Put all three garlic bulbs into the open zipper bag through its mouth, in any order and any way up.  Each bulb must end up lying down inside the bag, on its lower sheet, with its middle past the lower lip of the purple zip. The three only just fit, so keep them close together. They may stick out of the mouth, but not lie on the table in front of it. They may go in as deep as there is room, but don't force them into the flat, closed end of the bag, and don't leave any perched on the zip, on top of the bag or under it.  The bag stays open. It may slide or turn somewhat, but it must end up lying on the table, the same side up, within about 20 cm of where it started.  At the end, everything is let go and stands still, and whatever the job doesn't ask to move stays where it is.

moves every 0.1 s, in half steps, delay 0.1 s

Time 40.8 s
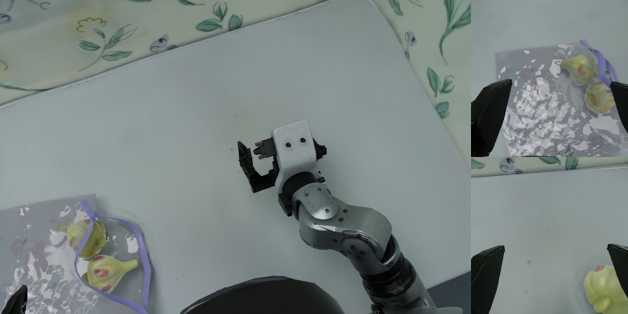C571 R515654310474548584596507526081e555647245 L424638254502560580600494502082e444635196

R572510485497530486500e507502473
R551506487497520488500e506502481
R528504486497510492500e504500486
R509504489e501500492
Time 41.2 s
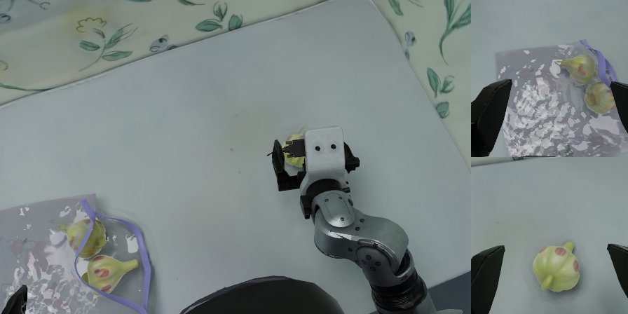C571 R527655309491550586600500510081e556647241 L424638254502560580600494502082e444635196

R498504490
R493504491
R491504490
R491504490
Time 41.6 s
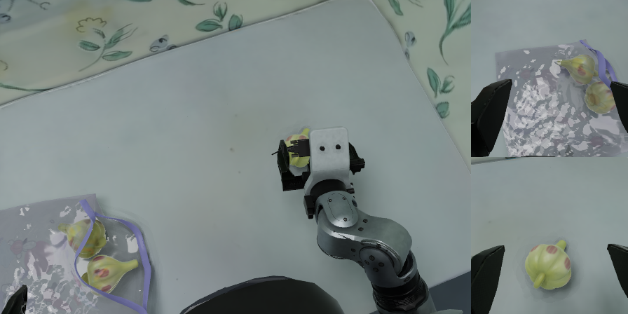C571 R528655309492550586600500509081e556647241 L424638254502560580600494502082e444635196

R491504490
R491504492
R495502496
hold
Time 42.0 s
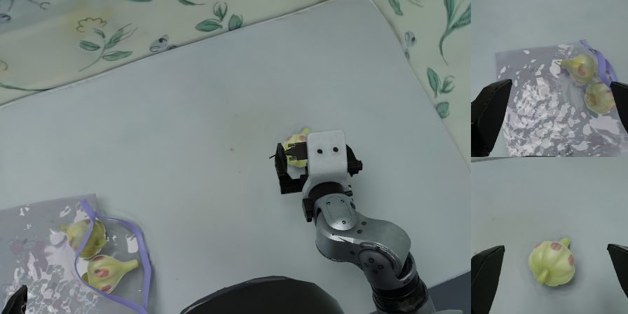C571 R527656308491551586599500511081e556647240 L424638254502560580600494502082e444635196

hold
hold
R498518504491510501500
R498536510483520499500
R498552514475526498500
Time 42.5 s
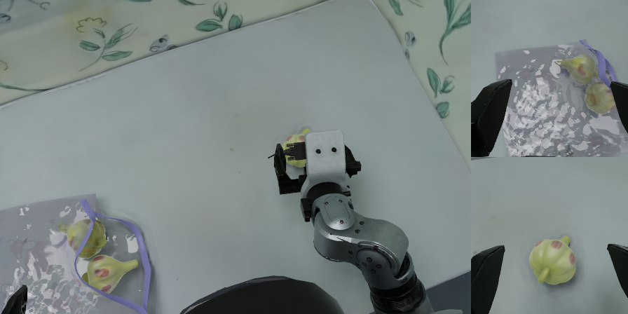C571 R526658308494555584600501506081e553647241 L424638254502560580600494502082e444635196

R504558515474526495500
R506564518475520498500
R505566519479516498500
R504562521485510500500
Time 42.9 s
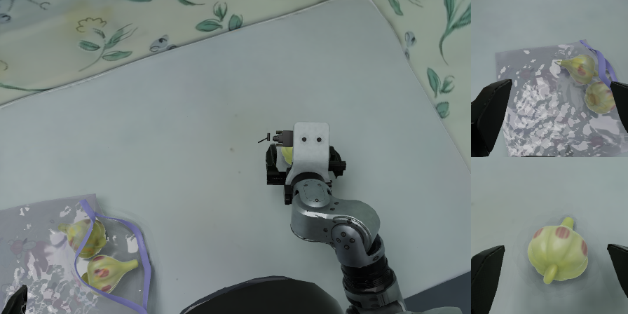C571 R526669311506567574600499493081e547648244 L424638254502560580600494502082e444635196

R502558520488504502500
R500534515495500502494
R498512510499500502494
R495498507502500501488
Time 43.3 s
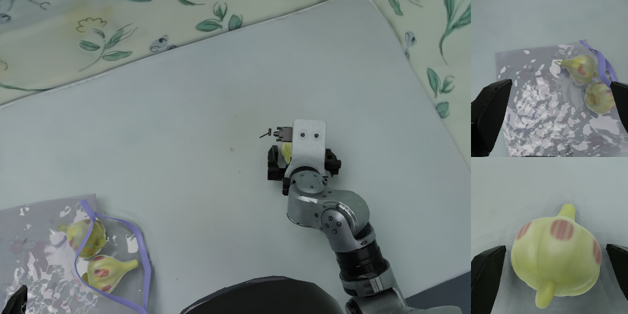C571 R527677313507571570600499491076e547648245 L424638254502560580600494502082e444635196

R495494507502500501488
R495494507502500501488
R496496505502500501488
R497498503502500501488
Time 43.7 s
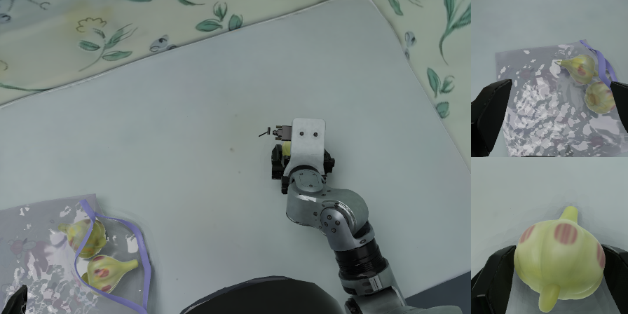C571 R527676313507571570600499491058e547648246 L424638254502560580600494502082e444635196

R497498501502500501488
R498484499503500499488
R500470496504500500488
R498438490516498498494
